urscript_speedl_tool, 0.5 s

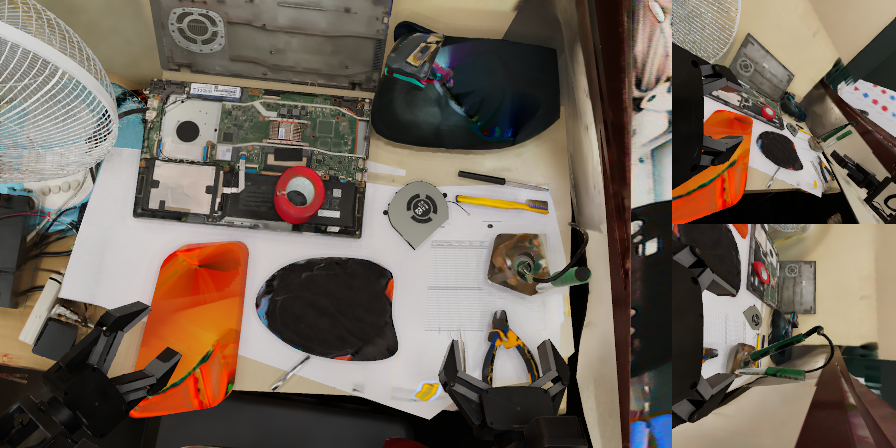R 267 739 64, -1 27 96, 100 0 1, 107. L -140 735 61, 65 29 70, 39 67 -63, 68. Camera 849, 9 96 26, 100 -9 0

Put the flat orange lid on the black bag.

speedl(in_tool([0.000, 0.000, 0.000, 0.00, 0.00, 0.00]), a=5) # right
rq_move(0) # right
speedl(in_tool([-0.048, 0.102, -0.180, 0.37, 0.15, 0.92]), a=5) # left
rq_move(124) # left
